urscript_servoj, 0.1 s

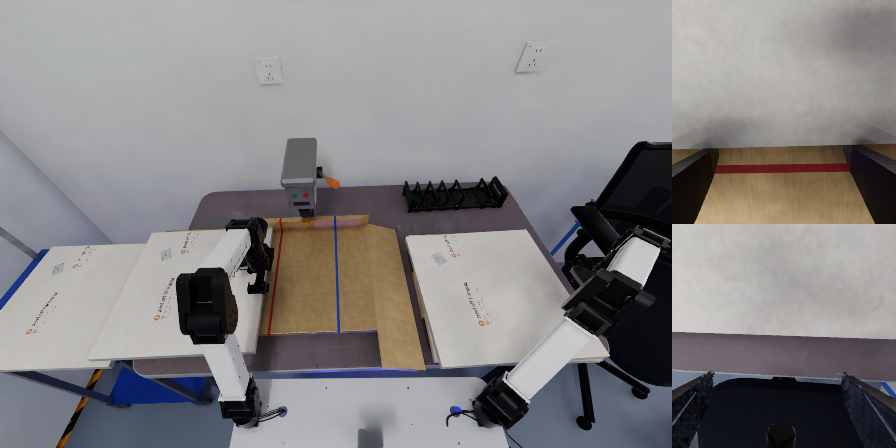R joints -51 133 126 -80 2 -145, 287 -665 81, -2 -5 -100, 100 7 -2, 88. L joints 0 106 85 -68 2 -92, 345 295 80, -2 -4 -100, 100 4 -2, 87. Camera -119 55 863, 67 2 -75, 0 -100 -3
servoj([-0.8984, 2.3200, 2.2034, -1.4014, 0.0354, -2.5287]) # right
rq_move(1) # right
servoj([0.0042, 1.8432, 1.4776, -1.1949, 0.0300, -1.6004]) # left
rq_move(2) # left

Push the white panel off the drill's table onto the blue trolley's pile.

rq_move(0) # right
servoj([0.1075, 1.8449, 1.4734, -1.1872, -0.1139, -1.5138]) # left
rq_move(0) # left
